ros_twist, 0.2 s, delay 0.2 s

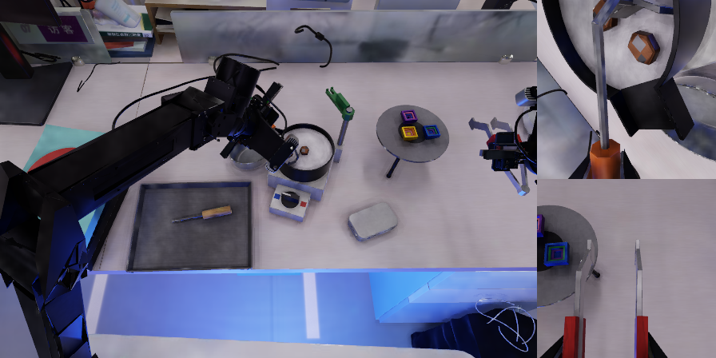R 382 -383 209, 68 3 -73, 5 -100 1, 44. L 468 31 144, 55 -38 -75, -47 60 -65, 16. Camera -2 9 722, 51 2 -86, 4 -100 0

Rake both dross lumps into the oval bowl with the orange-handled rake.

right_twist: {linear: {x: 0.000, y: 0.000, z: 0.000}, angular: {x: 0.00, y: 0.00, z: 0.00}}
right_gripper: {position: 0.041}
left_twist: {linear: {x: 0.057, y: 0.015, z: 0.000}, angular: {x: 0.00, y: -0.04, z: 0.10}}
left_gripper: {position: 0.000}
